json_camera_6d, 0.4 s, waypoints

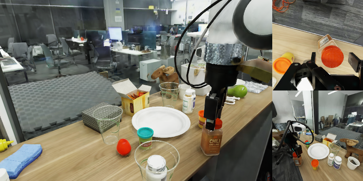R 217 87 480, 4 93 36, -59 31 -74, 64. Camera 368, -4 -93 -37
{"arm": {"position": [0.217, 0.087, 0.480], "rotation": [0.806, 0.184, -0.563, -0.591, 0.311, -0.744], "gripper": 0.064}}

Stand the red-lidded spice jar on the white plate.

{"arm": {"position": [0.217, 0.087, 0.481], "rotation": [0.813, 0.182, -0.552, -0.580, 0.321, -0.749], "gripper": 0.022}}
